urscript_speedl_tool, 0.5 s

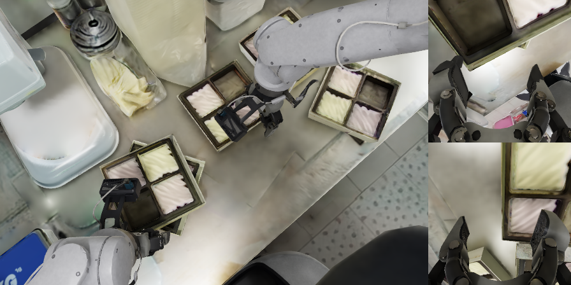R 99 815 301, -10 98 -19, -57 10 82, 86. L -137 773 35, 13 97 20, 99 -14 3, 78. Camera 881, 0 96 29, 100 0 0

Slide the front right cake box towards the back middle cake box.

speedl(in_tool([-0.279, -0.081, -0.045, -0.11, 0.01, 0.19]), a=5) # right
rq_move(58) # right
speedl(in_tool([-0.011, 0.072, 0.004, -0.07, -0.04, 0.34]), a=5) # left
rq_move(87) # left
